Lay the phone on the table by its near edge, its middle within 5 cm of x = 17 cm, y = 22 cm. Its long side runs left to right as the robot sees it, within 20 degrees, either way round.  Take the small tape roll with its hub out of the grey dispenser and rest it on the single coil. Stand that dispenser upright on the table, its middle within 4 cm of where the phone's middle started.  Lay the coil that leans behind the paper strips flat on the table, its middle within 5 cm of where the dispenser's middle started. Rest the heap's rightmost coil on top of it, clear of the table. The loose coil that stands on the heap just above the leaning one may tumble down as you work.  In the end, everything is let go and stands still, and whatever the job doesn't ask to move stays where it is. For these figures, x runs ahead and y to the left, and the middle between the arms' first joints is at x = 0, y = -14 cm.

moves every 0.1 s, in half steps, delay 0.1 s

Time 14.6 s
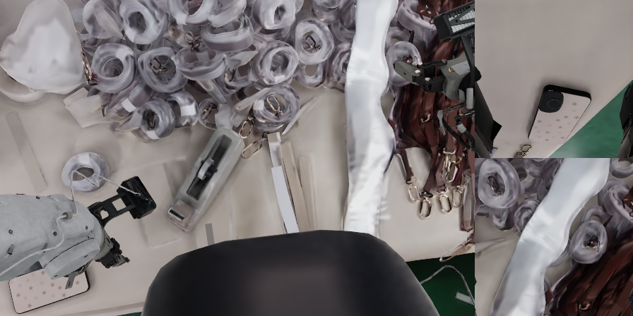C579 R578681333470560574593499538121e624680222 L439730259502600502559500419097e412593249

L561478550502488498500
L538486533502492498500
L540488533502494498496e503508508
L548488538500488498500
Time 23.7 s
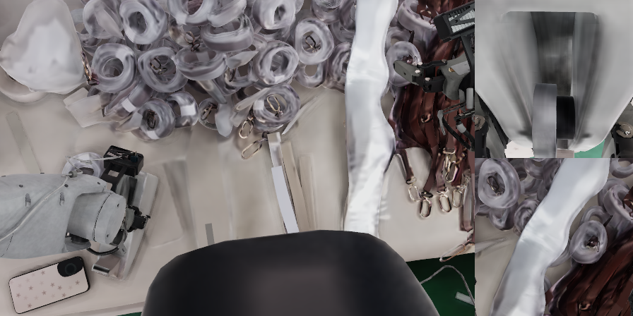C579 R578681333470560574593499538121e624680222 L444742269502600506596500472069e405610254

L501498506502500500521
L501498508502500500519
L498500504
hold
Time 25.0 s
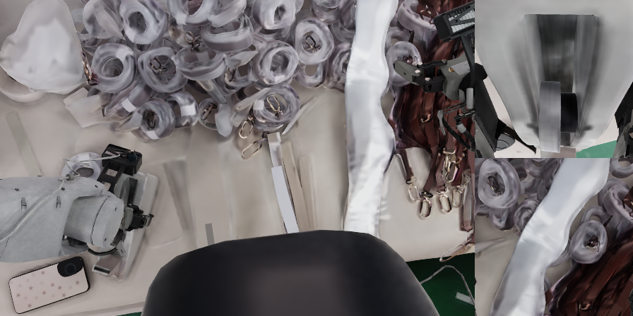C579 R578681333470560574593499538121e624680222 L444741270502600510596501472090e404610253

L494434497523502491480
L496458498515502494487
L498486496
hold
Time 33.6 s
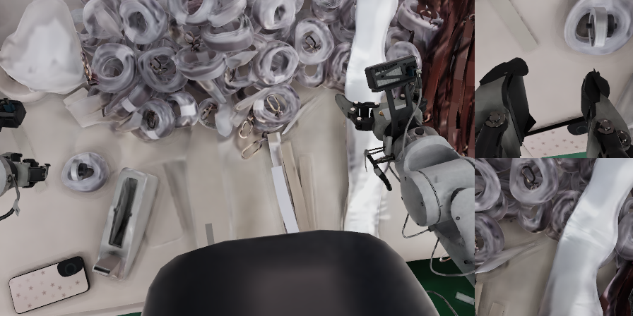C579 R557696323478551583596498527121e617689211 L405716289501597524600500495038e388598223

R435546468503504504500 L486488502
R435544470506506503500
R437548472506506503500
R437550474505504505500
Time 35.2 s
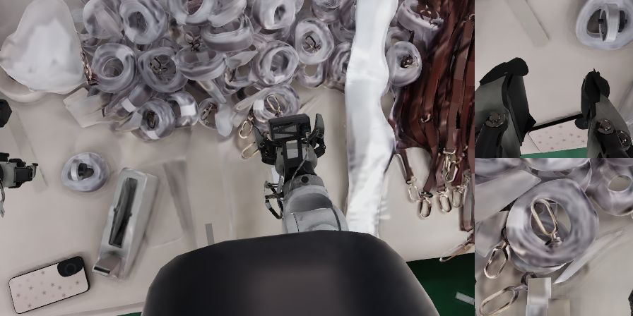C579 R524725316487539591599500514121e588704202 L402713289500597525600501495038e387597219

R496512503
R493510505502502500500
R491508505
R492508503
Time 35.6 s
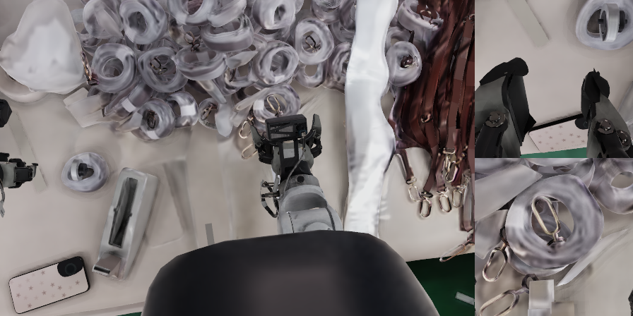C579 R523727317488539591599500513121e585705202 L402713289500597525600501495038e387597219

R496504502e485502492
Re487502490
hold
hold
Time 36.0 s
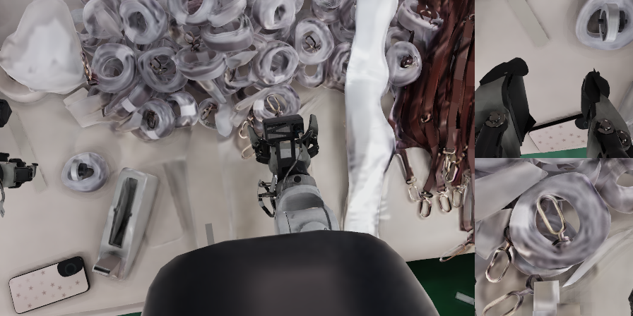C579 R522728317488539591599500513121e583706201 L402713289500597525600501495038e387597219

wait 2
R500516514497506508500
R501532524492510515500
R501532524492508515500
R501518526497504506500
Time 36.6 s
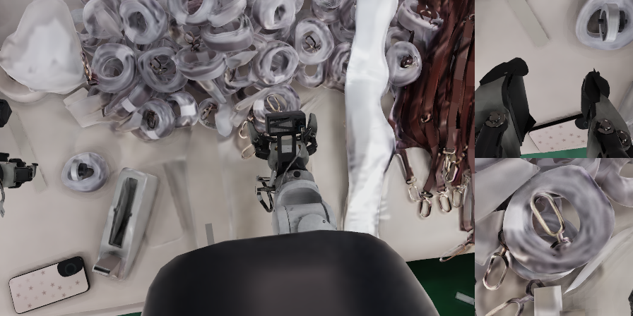C579 R522732320489541591599507509121e580706202 L402713289500597525600501495038e387597219

R499512526
R497508524
R498506518
R498506516
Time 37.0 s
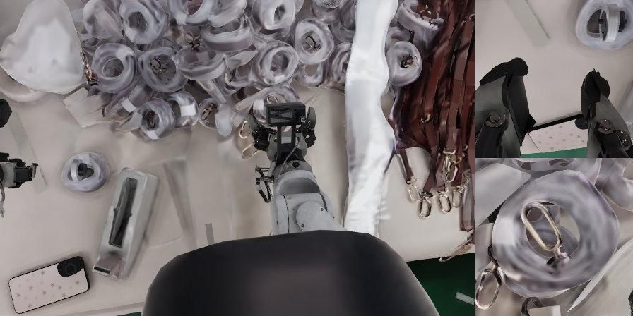C579 R522735325490541591599508508121e578707205 L402713289500597525600501495038e387597219

R496504514
R496504514
R496504514
R499504512
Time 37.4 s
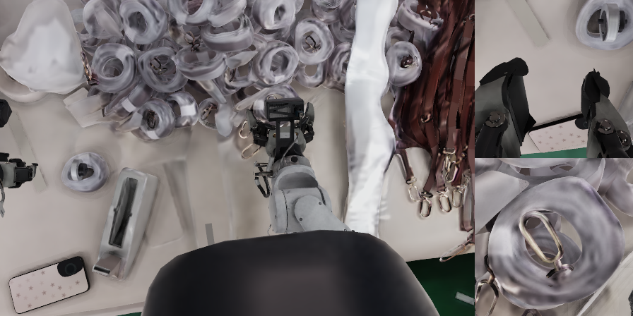C579 R522736327490541591599508508121e577707206 L402713289500597525600501495038e387597219

R499502508500500502460
R500500504500500502460
R500498502500500502460
R500498502500500500460
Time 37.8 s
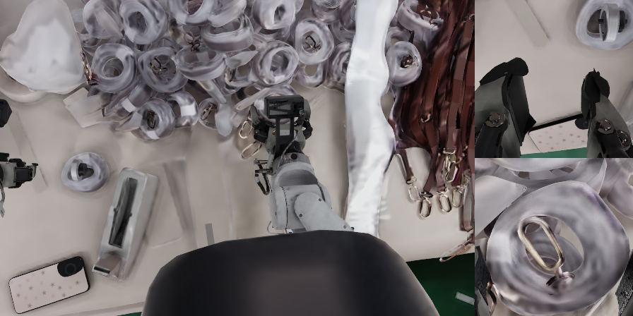C579 R522737328490541590599509508102e576708207 L402713289500597525600501495038e387597219

R500498500500500500460
R500498500500500500460
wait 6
R506490487
R511480473
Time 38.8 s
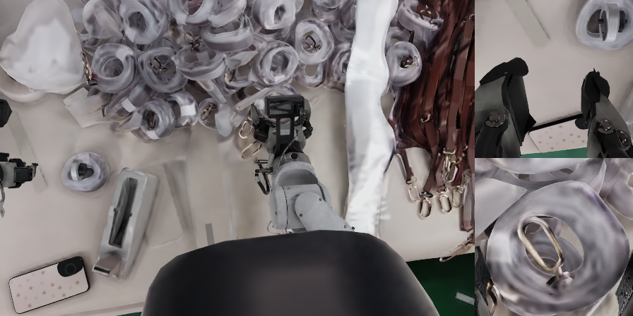C579 R522736328490541590599509507102e577707207 L402713289500597525600501495038e387597219

R515458441
R516440415
R492462431495484495490
R469496458489468489490
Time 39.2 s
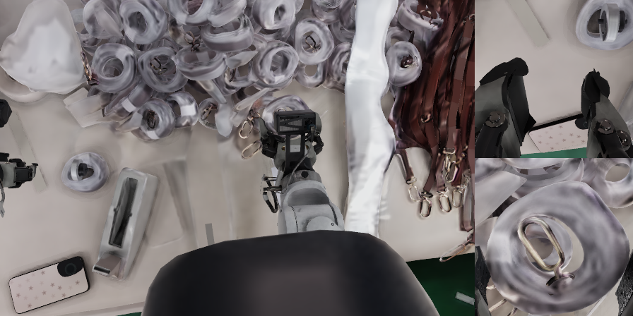C579 R525727317489542590599508509102e583705200 L402713289500597525600501495038e387597219

R463508475488464484490
R462504479488464486490
R460504479488464486490
R462504479488466486490
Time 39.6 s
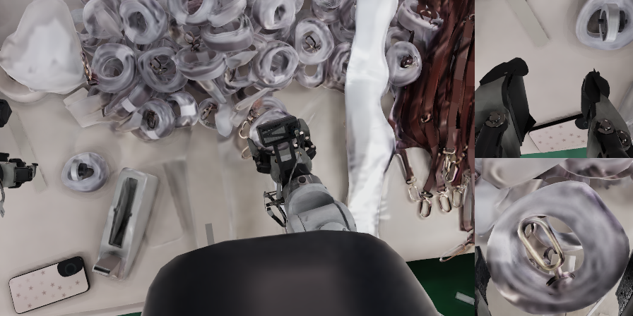C579 R518729311472552581594500533102e591704204 L402713289500597525600501495038e387597219

R460504477488464486490
R462504479488464486490
R464506480488466484490
R462504479490466485490
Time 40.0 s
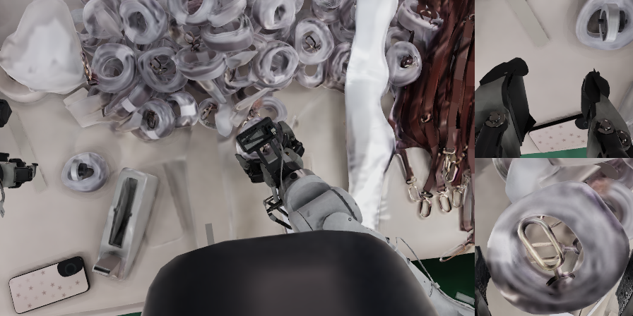C579 R510730306459563566583495556102e594703212 L402713289500597525600501495038e387597219

R460506479488464486490
R462506479488464486490
R464506482488466486490
R462506481488464486490
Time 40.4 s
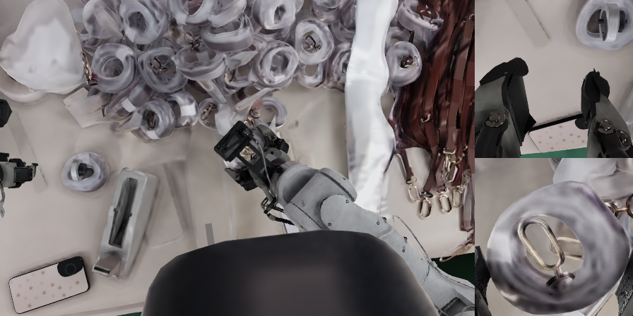C579 R503732301452573548566494575102e593703222 L402713289500597525600501495038e387597219

R462506481488464486490
R462506481488466486490
R464506482488466486490
R468504484488464486490e479482572
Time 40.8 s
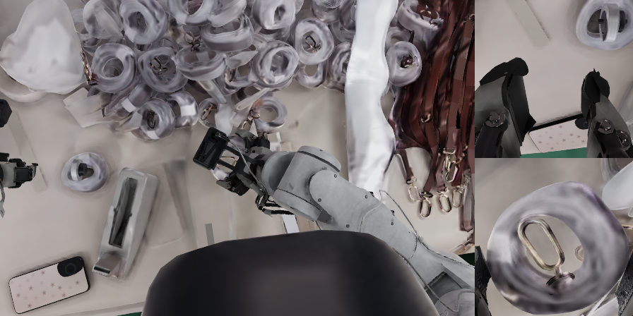C579 R497734297450581531547495588101e589703232 L402713289500597525600501495038e387597219

R468510484490468487490e483476573
R467514486491472487490
R472530483495484493490
R477538487
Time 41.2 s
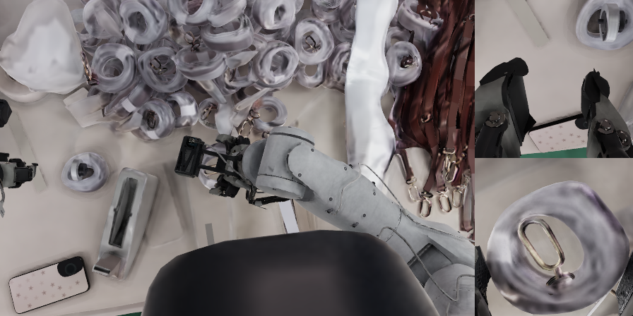C579 R490736293453588512524500597101e585699245 L402713289500597525600501495038e387597219

R484542484e509492511
R488530486e512488518
R495524493
R495522493
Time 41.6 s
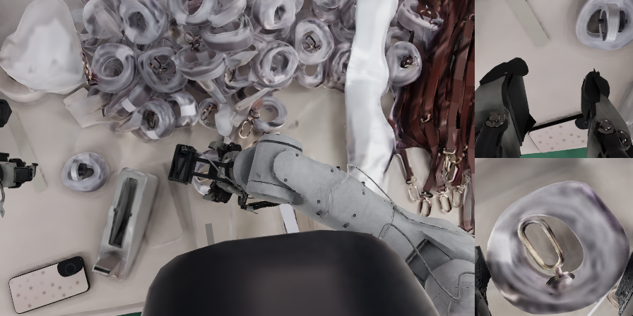C579 R487742291453588511523500597101e585699246 L402713289500597525600501495038e387597219

R493520493
R491516491
R493514493e505492511
R493514493e507492513
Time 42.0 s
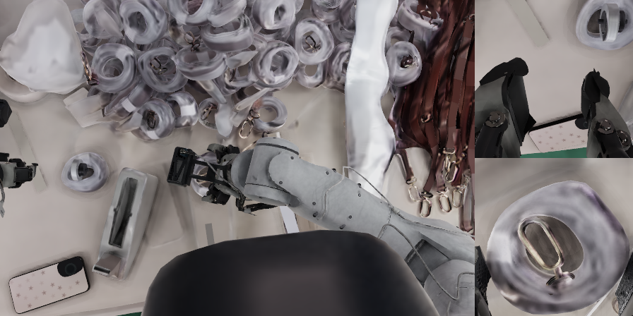C579 R486746290453588511524500597101e584699246 L402713289500597525600501495038e387597219

R497514496
R497514496
R497510496
R497506496498500500520
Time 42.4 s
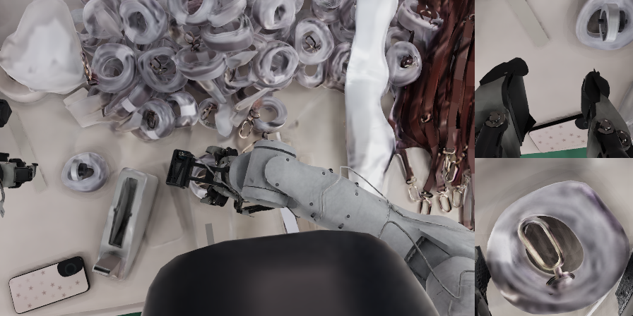C579 R485748289454588511523500597101e585698248 L402713289500597525600501495038e387597219

R497504496498500500520
R498504496500500500518
R498502496
R499502494
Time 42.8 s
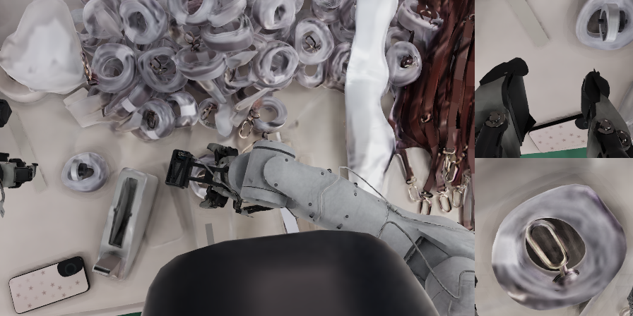C579 R485748289454588512524500597120e584698247 L402713289500597525600501495038e387597219

hold
hold
hold
hold
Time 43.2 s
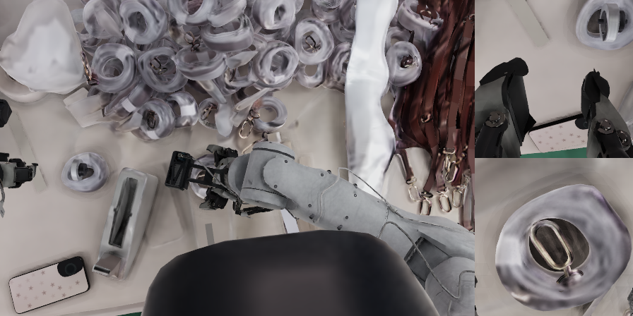C579 R485748289454588511523500597120e585698247 L402713289500597525600501495038e387597219

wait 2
R523460497
R543422491
R555428513500504498500
R561454529502510496500e548468520
R562470538503512494500e550464522
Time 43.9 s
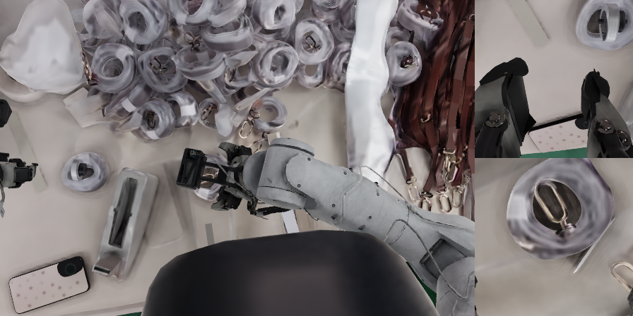C579 R493738288455588511525500597120e591695248 L402713289500597525600501495038e387597219

R563470530503516492488
R564468522501522490488
R562466520501522490492
R562466520501522490490e542458521
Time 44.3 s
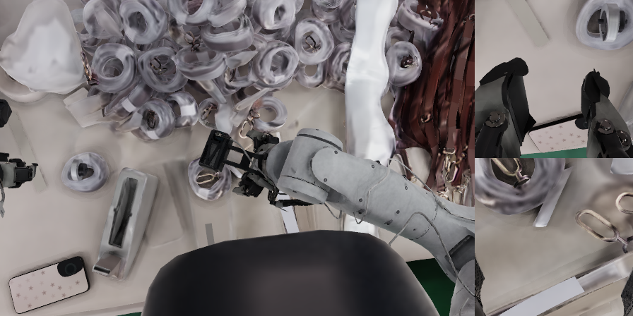C579 R506732294462591518538497593110e599690250 L402713289500597525600501495038e387597219

R564464520501524488491e545448528
R566464522504522486494
R564464520503522488490
R564464520501524490491
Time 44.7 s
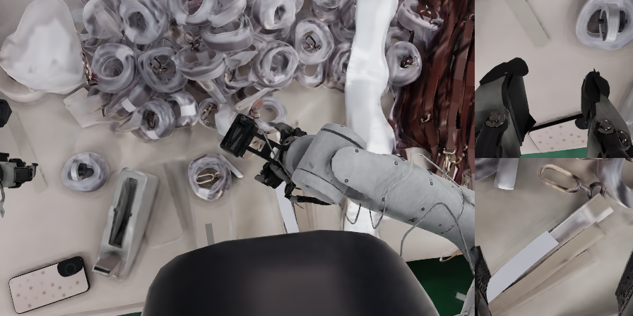C579 R519726297473593524552493585100e607682254 L402713289500597525600501495038e387597219

R564464522503524490494e540436523
R566468524503522488490
R567468528504522486491
R559472525501522488494e529424526
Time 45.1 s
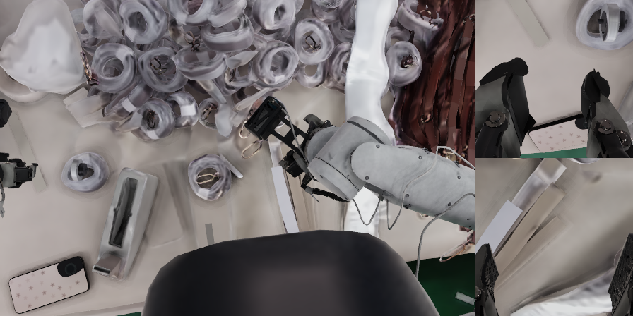C579 R531720301485595528566488574088e614671256 L402713289500597525600501495038e387597219

R561472529502524486490e523422523
R564472536504526486491
R556476533503522488494
R556482535501522488490
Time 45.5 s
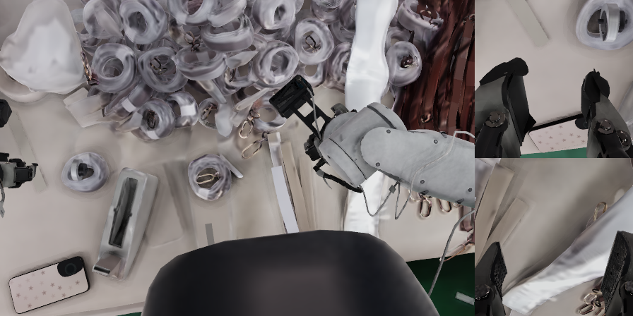C579 R543715306498595531576482562077e618658260 L402713289500597525600501495038e387597219

R560484539501524488491
R560482541501524488494
R558486541501524488490e501450512
R559488547501524488491
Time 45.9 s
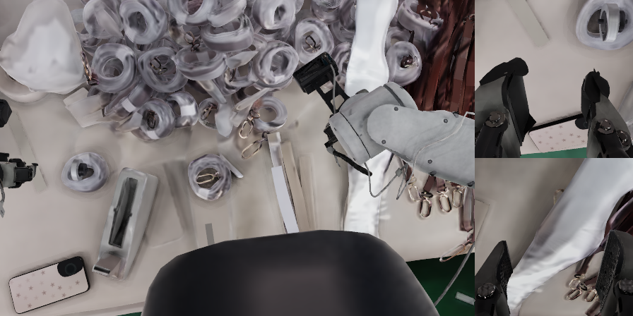C579 R554713313510595531584475549067e619649262 L402713289500597525600501495038e387597219

R555490549501522488494
R550494550501524488490
R550498552501524488491
R548498554501524488494
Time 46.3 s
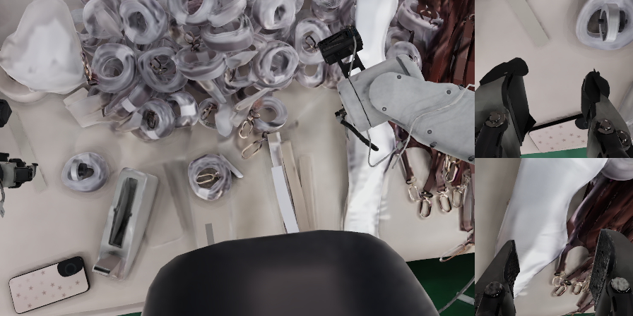C579 R565712323523593529588467534055e618642265 L402713289500597525600501495038e387597219

R548500554501524490490
R548500554501524488491
R548502552499524488494e466476528
R546504554499526488490
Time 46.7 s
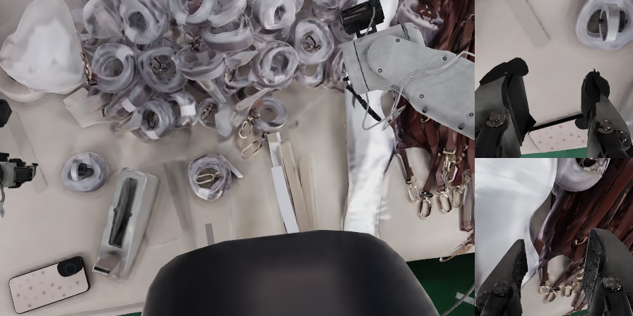C579 R575712334535590525590460519044e613639270 L402713289500597525600501495038e387597219

R548504556501526488491
R541508545501524490494
R533520528501514494500e474492517
R524528515e485490508
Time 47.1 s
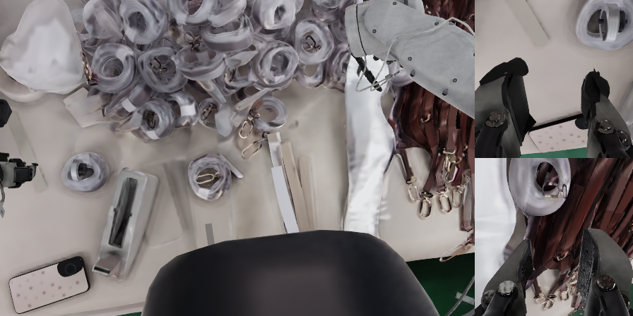C579 R584714344545587519589454504035e606638275 L402713289500597525600501495038e387597219

R521524511
R515518510
R509518507
R507514505e491492505
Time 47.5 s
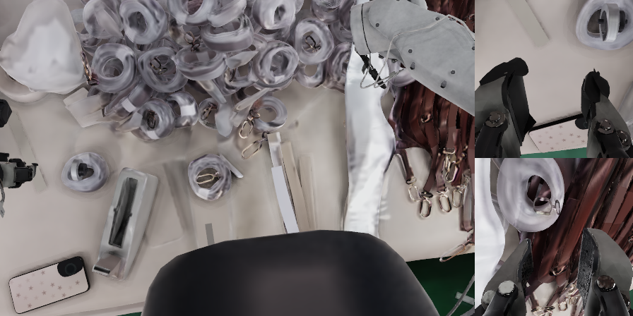C579 R588719346546587519588453502035e605637276 L402713289500597525600501495038e387597219

R503512504e489486507
R507506507
R505506507
R505508505
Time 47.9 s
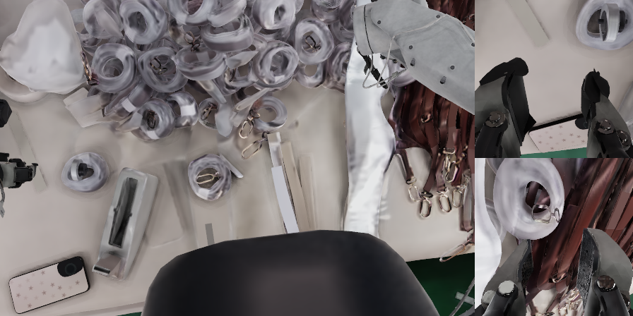C579 R590721347546587519588453502035e604636276 L402713289500597525600501495038e387597219

R504508502
R500504502e491492505
Re491490505
R500496504
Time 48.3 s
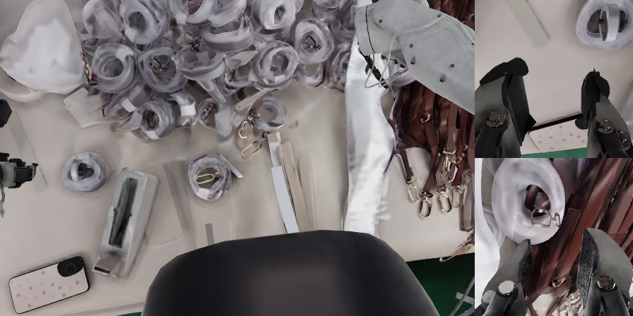C579 R590723347545587518588453503035e603637276 L402713289500597525600501495038e387597219

hold
hold
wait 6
R511524505
R521542511
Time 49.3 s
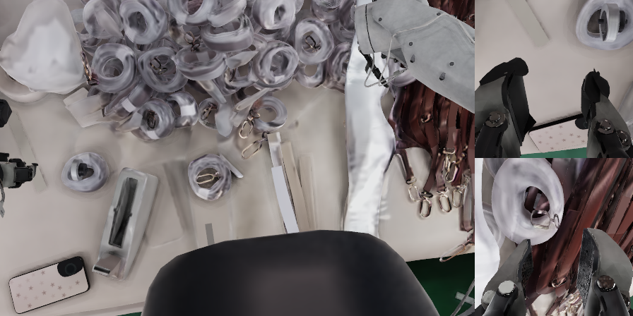C579 R590722348546587519588453503035e603636277 L402713289500597525600501495038e387597219

R523550507498502498500
R513534506
R510528503
R512524503
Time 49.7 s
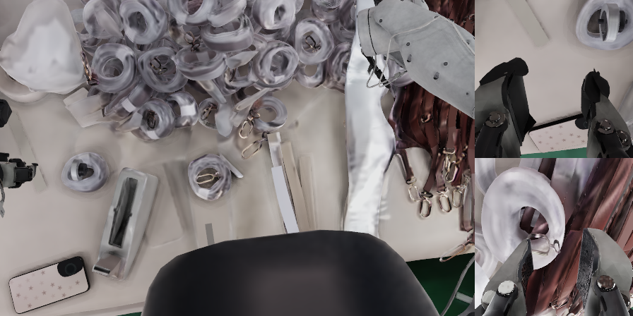C579 R594730350546587518588452502035e601641278 L402713289500597525600501495038e387597219

R512524501
R508520503
R506516503
R506514501
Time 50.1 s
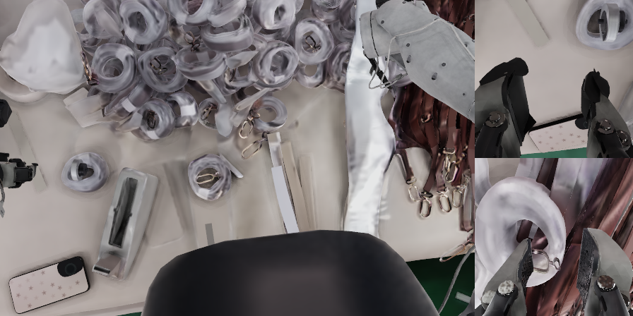C579 R596734351546587518588452502035e601643278 L402713289500597525600501495038e387597219

R506512501
R506514501
R506512503
R502508500500500500466
